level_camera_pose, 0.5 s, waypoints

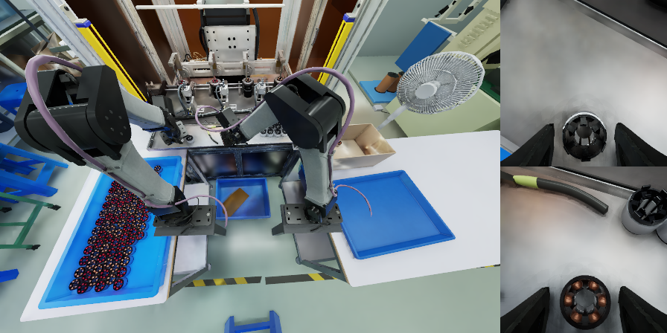R -91 541 458, -27 76 59, 91 0 41, 52. L -348 526 446, -31 84 45, 82 0 57, 44. Camera 565, 1 88 47, 100 -1 0
R477635364473576559591500541052 L413632361469584545582500557044

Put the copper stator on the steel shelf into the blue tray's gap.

R483620365482580558596501528052 L420622362474584548588500547052
